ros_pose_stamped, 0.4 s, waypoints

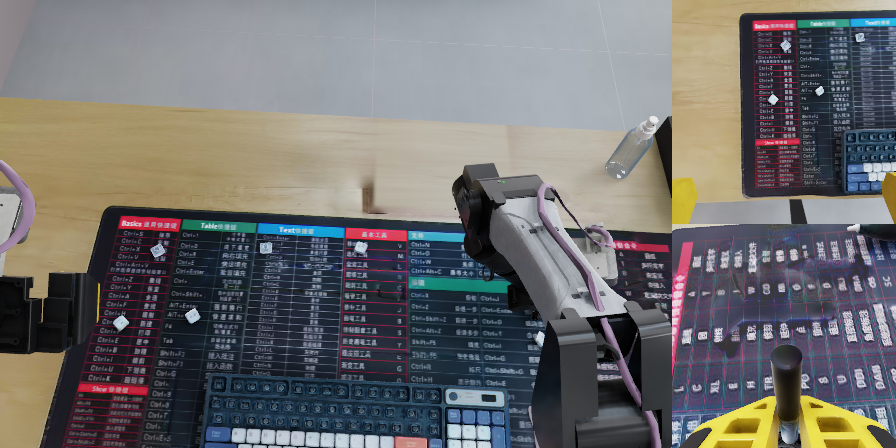R 410 -296 77, -3 -72 -69, -100 4 0, 9. L 271 290 313, 47 -2 -88, 0 -100 2, 94. Camera 75 0 852, 47 2 -88, 6 -100 1
right_pose: {position: {x: 0.4096, y: -0.2962, z: 0.0771}, orientation: {x: 0.639, y: -0.662, z: 0.272, w: 0.282}}
right_gripper: {position: 0.0095}
left_pose: {position: {x: 0.2706, y: 0.2905, z: 0.3134}, orientation: {x: 0.970, y: 0.004, z: 0.244, w: 0.010}}
left_gripper: {position: 0.0944}

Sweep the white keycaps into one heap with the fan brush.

right_pose: {position: {x: 0.4133, y: -0.2333, z: 0.0664}, orientation: {x: 0.683, y: -0.626, z: 0.268, w: 0.264}}
right_gripper: {position: 0.0000}
left_pose: {position: {x: 0.2705, y: 0.2905, z: 0.3134}, orientation: {x: 0.970, y: 0.004, z: 0.244, w: 0.011}}
